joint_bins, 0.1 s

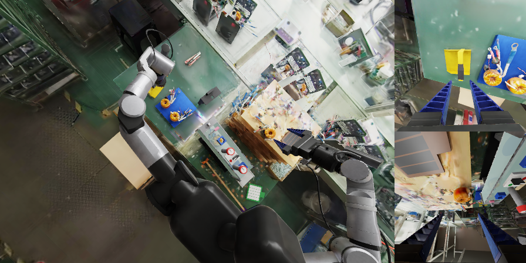R joints 58 -166 -75 -69 -153 58 34, 485 -5 384, 9 54 -84, -99 15 -1, 88. L joints -14 89 -21 -64 85 74 98, 255 659 144, -2 18 -98, 18 -97 -18, 45. Camera 75 312 1058, 18 -4 -98, 71 -68 16

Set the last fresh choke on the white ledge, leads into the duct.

131 128 129 125 129 123 127 217 128 128 128 128 128 128 128 113
